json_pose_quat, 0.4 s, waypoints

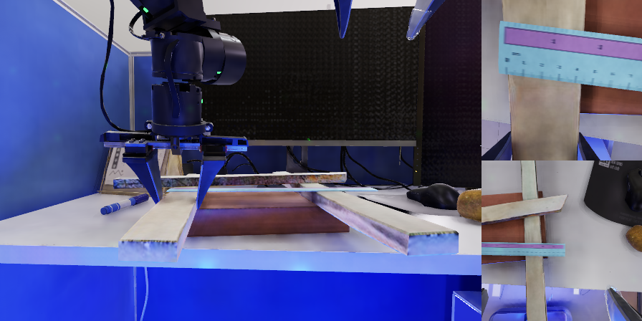R 336 -196 279, 53 -1 -85, -1 -100 1, 86. L 334 62 59, 24 5 -97, 8 -100 -4, 46. Camera -24 -12 125, 100 -2 -5, -2 -100 0
{"right": {"position": [0.336, -0.196, 0.279], "rotation": [0.004, 0.961, -0.004, 0.277], "gripper": 0.086}, "left": {"position": [0.334, 0.062, 0.059], "rotation": [0.023, -0.991, -0.039, -0.123], "gripper": 0.046}}

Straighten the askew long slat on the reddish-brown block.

{"right": {"position": [0.345, -0.179, 0.251], "rotation": [-0.034, 0.953, 0.118, 0.277], "gripper": 0.079}, "left": {"position": [0.336, 0.055, 0.059], "rotation": [0.009, -0.991, -0.032, -0.127], "gripper": 0.006}}
